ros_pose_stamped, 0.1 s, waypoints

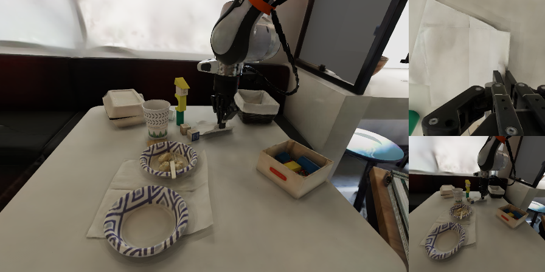R 573 -149 51, 1 2 -100, -85 52 0, 9. Camera 322 419 366, 42 -75 -51, -86 -51 6
pose: {position: {x: 0.5730, y: -0.1487, z: 0.0514}, orientation: {x: -0.490, y: 0.872, z: 0.004, w: 0.008}}
gripper: {position: 0.0088}

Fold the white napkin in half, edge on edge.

pose: {position: {x: 0.6111, y: -0.1815, z: 0.0890}, orientation: {x: -0.491, y: 0.869, z: 0.055, w: -0.032}}
gripper: {position: 0.0000}
